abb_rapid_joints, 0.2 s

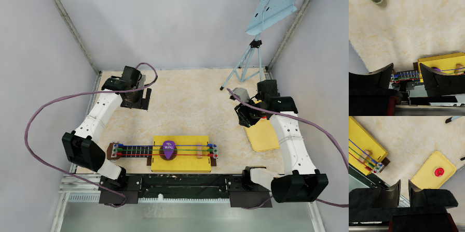R joints 1 66 71 -70 -19 -39, 234 -266 217, 38 34 -86, 70 -72 2, 21. L joints -18 87 87 -65 -3 -7, 319 211 208, 41 -8 -91, -18 -98 1, 79. Camera -162 0 960, 50 4 -87, 1 -100 -4
T_ROB_R: MoveAbsJ [1.1,65.5,70.7,-70.3,-19.3,-39.4], vmax, fine, tool0;
T_ROB_R: g_MoveTo 21.4;
T_ROB_L: MoveAbsJ [-18.2,87.4,87.1,-64.9,-3.0,-7.3], vmax, fine, tool0;
T_ROB_L: g_MoveTo 78.6;

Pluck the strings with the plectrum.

T_ROB_R: MoveAbsJ [0.6,66.2,71.3,-72.3,-19.9,-40.9], vmax, fine, tool0;
T_ROB_R: g_MoveTo 22.3;
T_ROB_L: MoveAbsJ [-18.1,87.9,87.5,-65.2,-3.5,-7.4], vmax, fine, tool0;
T_ROB_L: g_MoveTo 78.7;
